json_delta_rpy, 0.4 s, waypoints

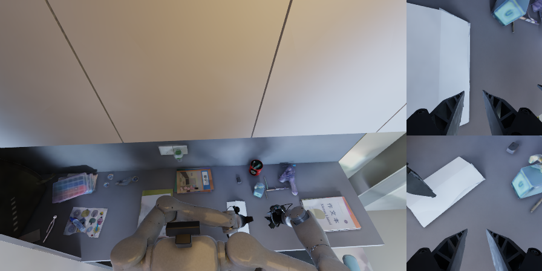R 233 -436 103, 35 36 -86, 71 -71 0, 25. L 217 -314 65, 22 -49 -85, -2 -87 49, 25. Camera -104 -61 1277, 63 -2 -78, -5 -100 -1

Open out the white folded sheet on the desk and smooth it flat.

{"right": {"position": {"x": 0.0, "y": 0.1, "z": 0.0}}, "left": {"position": {"x": -19.6, "y": -3.6, "z": 1.1}, "rotation": {"roll": 1.4, "pitch": 1.7, "yaw": -1.5}, "grip": 0.31}}
